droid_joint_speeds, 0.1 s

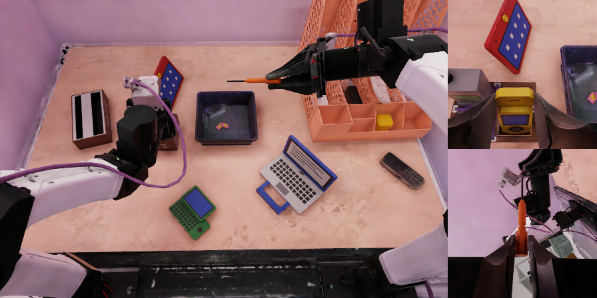R joints 9 95 85 -38 -60 68, 348 -87 297, 20 90 -38, -46 -25 -85, 13. L joints -28 89 35 35 -26 -9, 398 175 117, 95 1 -30, 1 -100 2, 44. Camera -24 18 701, 48 -1 -88, -1 -100 0

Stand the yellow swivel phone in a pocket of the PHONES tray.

[0.00, 0.00, 0.00, 0.00, 0.00, 0.00, 1.00, -0.07, 0.04, -0.29, 0.45, -0.09, 0.14, 1.00]
